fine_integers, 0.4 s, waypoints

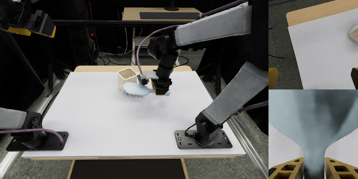R 194 -153 72, -9 17 -98, 99 14 -7, 24. L 222 262 321, 54 -18 -82, -27 -96 3, 94. Camera -198 -43 473, 71 -2 -70, -1 -100 1
19358,-15260,7208,-19479,-22300,-953,2362,22175,26242,32121,28708,-3841,8814,9400

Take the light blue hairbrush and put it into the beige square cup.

19566,-12953,11887,-17969,-21316,-3421,0,19404,21077,33112,27055,-5463,9481,9400
